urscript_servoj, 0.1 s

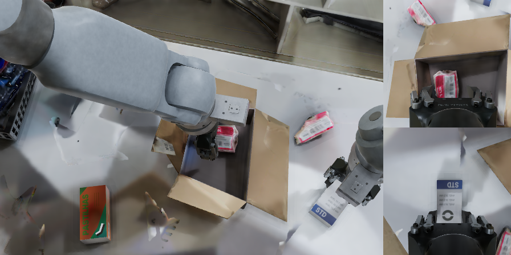R joints 40 57 -123 98 2 7 -36, 414 -259 21, 0 0 -100, 49 87 0, 48. L joints 141 78 -65 -94 -82 25 8, 471 -3 64, 18 -22 -96, -98 3 -19, 70. Camera 98 -18 990, 38 8 -92, 19 -98 0
servoj([0.6939, 1.0010, -2.1427, 1.7041, 0.0331, 0.1137, -0.6253]) # right
rq_move(134) # right
servoj([2.4595, 1.3642, -1.1427, -1.6467, -1.4280, 0.4401, 0.1371]) # left
rq_move(79) # left

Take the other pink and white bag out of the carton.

servoj([0.6909, 0.9953, -2.1349, 1.7047, 0.0264, 0.1132, -0.6323]) # right
rq_move(245) # right
servoj([2.5334, 1.3976, -1.1347, -1.5729, -1.4168, 0.4224, 0.1246]) # left
rq_move(81) # left
